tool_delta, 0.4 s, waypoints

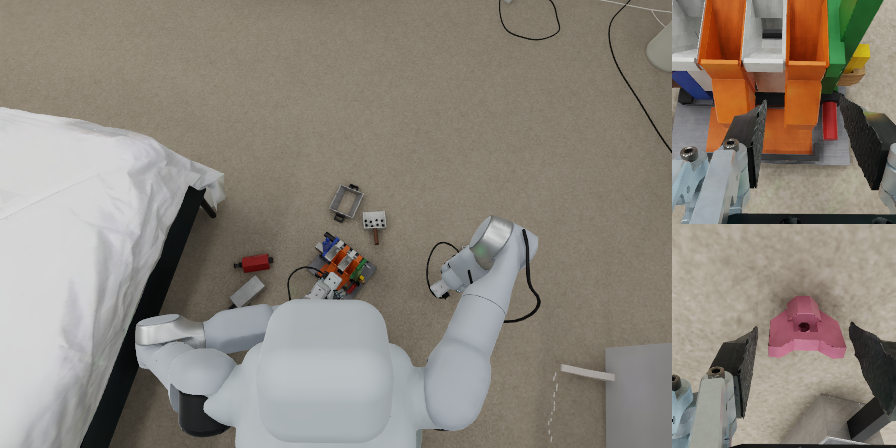R 429 1468 312, 21 97 14, -57 0 82, 57. L 16 1360 289, 42 74 53, 79 0 -62, 47. Camera 1495, 0 94 34, 100 0 0

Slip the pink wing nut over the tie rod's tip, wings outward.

R500500501500500500470 L500500500500500500501
